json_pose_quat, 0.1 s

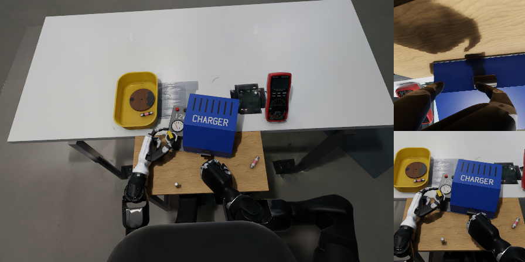R 382 -44 58, 78 -16 -61, 26 96 8, 42, tips -6 82 170, -6 145 178, -16 96 119, -34 97 119, -51 98 109. L 483 110 81, 43 -90 7, 90 43 1, 43, tips -14 88 171, -15 153 177, 1 103 122, 22 107 121, 38 109 117. Camera 154 -11 853, 40 3 -91, -2 -100 -5
{"right": {"position": [0.382, -0.044, 0.058], "rotation": [0.443, 0.138, 0.885, -0.023], "gripper": 0.042, "thumb": [-0.006, 0.082, 0.170], "index": [-0.006, 0.145, 0.178], "middle": [-0.016, 0.096, 0.119], "ring": [-0.034, 0.097, 0.119], "little": [-0.051, 0.098, 0.109]}, "left": {"position": [0.483, 0.110, 0.081], "rotation": [0.621, 0.365, 0.576, -0.387], "gripper": 0.043, "thumb": [-0.014, 0.088, 0.171], "index": [-0.015, 0.153, 0.177], "middle": [0.001, 0.103, 0.122], "ring": [0.022, 0.107, 0.121], "little": [0.038, 0.109, 0.117]}}

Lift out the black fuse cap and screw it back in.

{"right": {"position": [0.372, -0.083, 0.047], "rotation": [0.422, 0.190, 0.885, -0.052], "gripper": 0.048}, "left": {"position": [0.483, 0.111, 0.081], "rotation": [0.620, 0.363, 0.578, -0.386], "gripper": 0.050, "index": [-0.015, 0.152, 0.177]}}
